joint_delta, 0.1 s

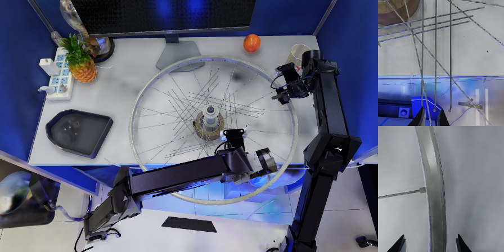R joints -3 136 129 -67 -10 -28, 525 -299 70, 23 14 -96, 45 -89 -2, 39. L joints -69 126 118 -68 -25 -74, 249 -117 121, 44 -6 -90, 12 -98 13, 11. Camera 12 -14 886, 40 7 -91, 11 -99 -2

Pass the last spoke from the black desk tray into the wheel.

R499505543474506508505 L515399371553505520499
